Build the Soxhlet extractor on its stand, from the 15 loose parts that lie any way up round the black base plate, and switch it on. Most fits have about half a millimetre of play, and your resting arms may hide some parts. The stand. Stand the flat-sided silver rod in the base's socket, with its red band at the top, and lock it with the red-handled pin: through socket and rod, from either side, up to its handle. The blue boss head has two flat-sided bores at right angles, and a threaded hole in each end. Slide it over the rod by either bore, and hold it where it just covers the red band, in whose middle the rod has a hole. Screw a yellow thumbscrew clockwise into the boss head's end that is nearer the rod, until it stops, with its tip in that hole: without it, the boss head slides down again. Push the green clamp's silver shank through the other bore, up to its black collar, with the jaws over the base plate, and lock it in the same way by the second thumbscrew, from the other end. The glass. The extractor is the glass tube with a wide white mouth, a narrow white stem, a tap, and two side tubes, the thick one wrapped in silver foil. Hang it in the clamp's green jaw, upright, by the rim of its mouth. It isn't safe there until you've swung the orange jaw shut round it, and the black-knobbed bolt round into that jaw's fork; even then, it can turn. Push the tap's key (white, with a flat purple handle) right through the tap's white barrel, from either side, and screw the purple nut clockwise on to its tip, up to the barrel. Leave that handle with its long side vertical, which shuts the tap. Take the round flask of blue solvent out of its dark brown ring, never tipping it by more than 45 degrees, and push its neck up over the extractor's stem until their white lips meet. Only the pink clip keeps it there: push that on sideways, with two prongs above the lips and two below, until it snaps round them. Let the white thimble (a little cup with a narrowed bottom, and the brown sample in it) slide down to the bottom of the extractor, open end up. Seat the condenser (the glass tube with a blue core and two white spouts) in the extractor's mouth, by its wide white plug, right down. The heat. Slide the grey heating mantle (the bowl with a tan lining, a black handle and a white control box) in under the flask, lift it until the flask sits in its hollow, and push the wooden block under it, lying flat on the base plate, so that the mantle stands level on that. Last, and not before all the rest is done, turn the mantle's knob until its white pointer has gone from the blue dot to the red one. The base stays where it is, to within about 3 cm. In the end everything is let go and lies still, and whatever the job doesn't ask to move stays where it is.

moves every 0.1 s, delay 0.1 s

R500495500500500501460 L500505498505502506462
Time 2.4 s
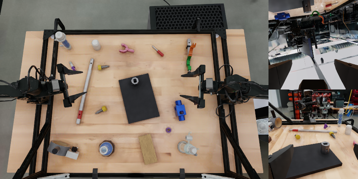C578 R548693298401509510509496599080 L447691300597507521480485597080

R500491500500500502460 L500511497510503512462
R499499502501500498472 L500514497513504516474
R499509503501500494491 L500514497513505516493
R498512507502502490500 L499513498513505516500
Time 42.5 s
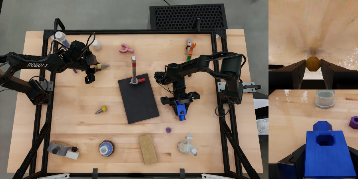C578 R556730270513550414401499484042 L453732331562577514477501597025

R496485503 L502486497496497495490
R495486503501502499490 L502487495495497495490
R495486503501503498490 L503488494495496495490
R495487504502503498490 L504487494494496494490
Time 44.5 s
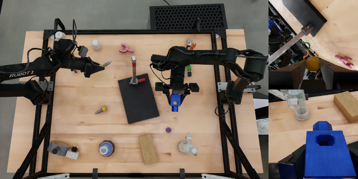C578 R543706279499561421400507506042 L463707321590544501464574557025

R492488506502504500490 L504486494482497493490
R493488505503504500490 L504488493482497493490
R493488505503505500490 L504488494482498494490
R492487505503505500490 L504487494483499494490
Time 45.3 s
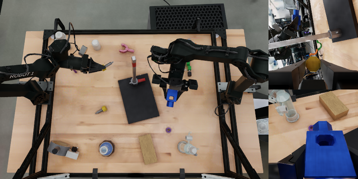C578 R537697284490568427402506519042 L467695316597523490478597511025

R492488505502505501490 L503487494488501495490
R493487505502505501490 L503487494489501496490
R493487505503505501490 L503487494490502496490
R493487504503505501490 L503487494491503496490
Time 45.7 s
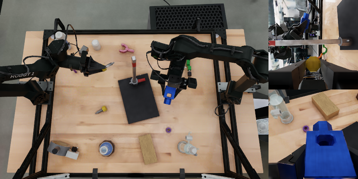C578 R534693286485570430403504525042 L468690314598516486484599498025

R493487505502505501490 L503486494492503496490
R493487505502505502490 L502487494492503497490
R494487505502505502490 L502487494493503497490
R493487505503505502490 L502486495494503496490
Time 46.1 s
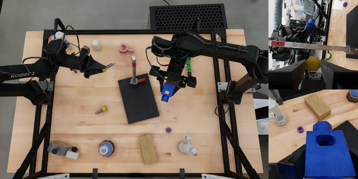C578 R531687288478572434406502533042 L469684311598508481489598486025

R493487505502505502490 L502486495494503496490
R493487504502505502490 L502486495495503497490
R493486504502505502490 L503486494495503497490
R494486505502505502490 L502486494496504497490
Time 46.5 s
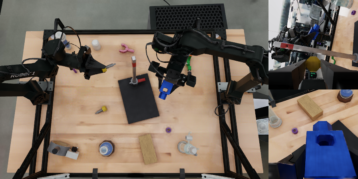C578 R528683290472574438408499540042 L470679309597502476493598480025

R494486505502505502490 L502486495497504496490
R494487504501506502490 L502486495497504497490
R494486505501506502490 L502487495497503497490
R494486505501505502490 L501487494497503497490
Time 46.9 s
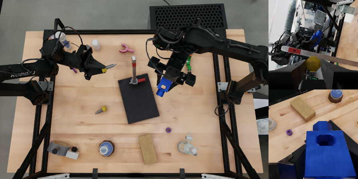C578 R526678292466574442412496547042 L471673307596496471497597476025

R494486504502505503490 L501486494498503497490
R494486504501506503490 L502486494499504497490
R494486504501506503490 L502486494499504496490
R494485504501505503490 L502486495498504496490
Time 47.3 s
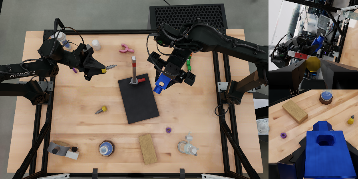C578 R523672294460574447416492553042 L471667305594491467500597474025

R495486504501505502490 L502487495499503497490
R494486504500506502490 L502487495499503497490
R495486504500506503490 L504488496500503497490
R495485504500506503490 L506488496500503497490
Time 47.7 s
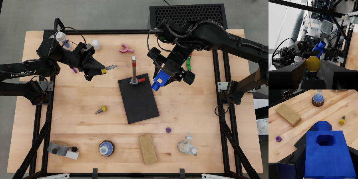C578 R521668295455574450419490558042 L472663303592486464503596472025

R495485504501505503490 L507489497500503497490
R494485504500506503490 L504494498
R494485504500506503490 L502497500
R495485504500506503490
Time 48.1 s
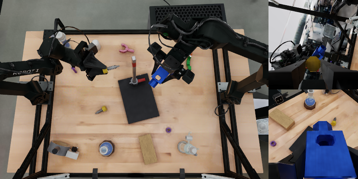C578 R519663297448572454425487565042 L474659302590483460506596472025

R495485504500506503490
R495486504499506503490
R495485504499506503490
R495486504499505503490
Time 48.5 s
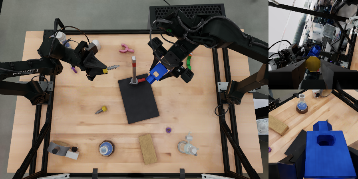C578 R516657299441570459432484571042 L474659302590483460505596472025

R494485505499506503490
R494486504499506503490
R494486505499506503490
R494485505498506503490
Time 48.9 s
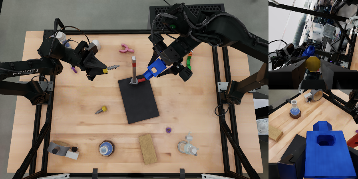C578 R514652301436567464439483577042 L474659302590483460506596472025

R494486505498507503490
R493487505497507503490
R493487506497507503490
R493486505497506504490
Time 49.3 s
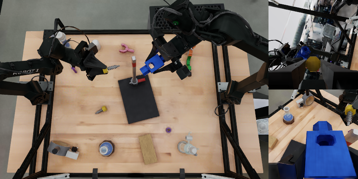C578 R511647303430564468447484583042 L474659302590483460506596472025

R492487506497507503490
R491488506497507503490
R491488505497507503490
R491490505496506503490
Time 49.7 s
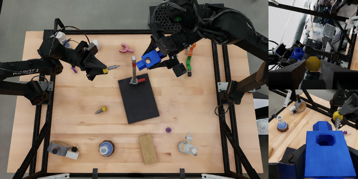C578 R508643305425560472456485589042 L474659302590483460505596472025

R490491506496506503490
R490492506496506503490
R493494504497504502490
R494496503497503502490
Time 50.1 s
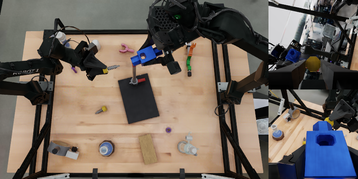C578 R504640307421556476464489593042 L474659302590483460505596472025

R493496503497504502490
R492497504497504501490
R493497504497503501490
R494497504498503501490
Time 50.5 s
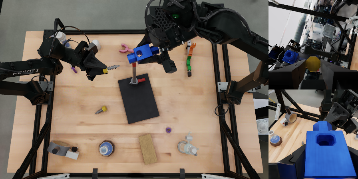C578 R501640309419554477468493595042 L474659302590483460505596472025

R496498503498502501490
R496498502498502501490
R496499501
R496501501498501501490
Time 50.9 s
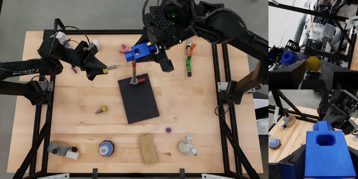C578 R499640310418553478471494596042 L474659302590483460505596472025

R496501502498502501490
R495501503
R496500502499502501490
R496500502498502501490
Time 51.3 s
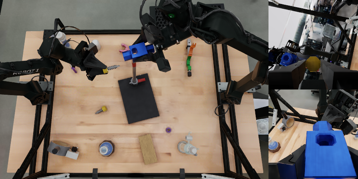C578 R498641311417552479473496596042 L474659302590483460505596472025

R496501502
R497499501
R498501500499501501490
R498502500
